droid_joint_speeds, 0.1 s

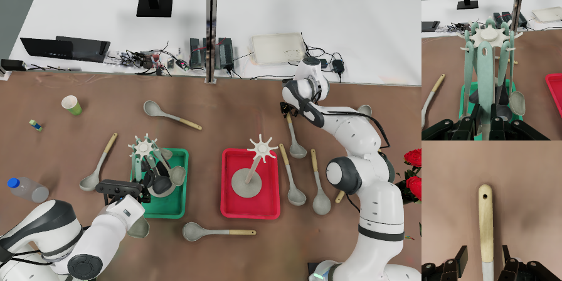R joints 0 65 16 -51 -15 105 6, 743 -411 54, -14 -3 -99, 14 -99 1, 50. L joints -37 -54 -30 -162 21 140 -68, 272 222 371, 73 -7 -68, -9 -100 1, 17. Camera 25 -16 1267, 42 0 -91, 4 -100 2

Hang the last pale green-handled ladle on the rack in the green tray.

[0.00, 0.00, 0.00, 0.00, 0.00, 0.00, 0.00, 0.43, 0.01, 0.01, 0.00, 0.00, 0.01, 0.01, 0.00, 1.00]
